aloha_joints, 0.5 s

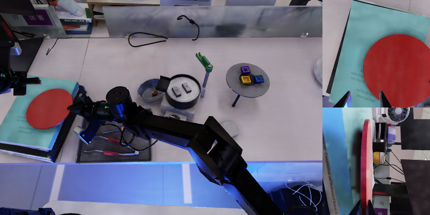R joints 52 146 107 32 -29 -94, 338 302 121, 12 99 -12, 2 11 99, 5. L joints 17 84 90 -69 -5 9, 326 411 236, 37 20 -91, 17 -97 -15, 29. Camera -2 9 722, 51 2 -86, 4 -100 0
[0.297, 1.471, 1.573, -1.196, -0.095, 0.158, 0.33, 0.915, 2.553, 1.871, 0.563, -0.506, -1.634, 0.06]

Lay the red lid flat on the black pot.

[0.297, 1.471, 1.573, -1.196, -0.095, 0.158, 0.34, 0.917, 2.498, 1.894, 0.499, -0.508, -1.628, 0.00]
